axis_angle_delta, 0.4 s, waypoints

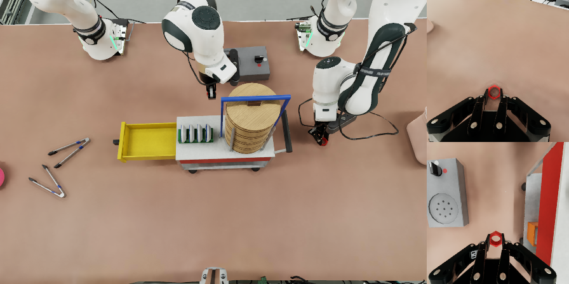R 337 4 153, -2 1 -100, 100 6 -2, 32. L 481 460 16, 41 24 -88, 51 -86 0, 32. Camera 829 27 933, -35 -2 -94, 0 100 -2

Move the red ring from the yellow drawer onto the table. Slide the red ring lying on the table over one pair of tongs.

right position: -0.1 6.2 -5.9; rotation: -0.53 -0.67 -0.52 2.0; gripper: 0.0
left gripper: 0.0
